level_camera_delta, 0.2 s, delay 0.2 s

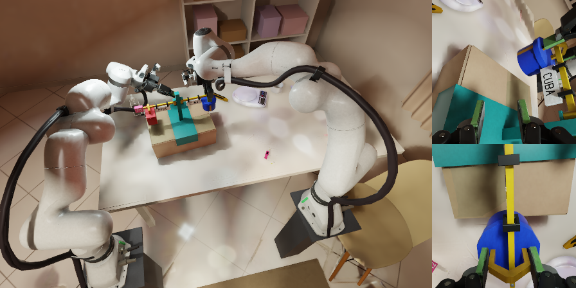R -40 821 893, 3 100 0, -29 0 96, 45. L -221 861 948, 90 42 -10, 28 -75 -60, 38. Camera 1084, 0 81 59, 100 0 0

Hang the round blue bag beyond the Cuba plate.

R497506502500500500460 L500500500500500500500
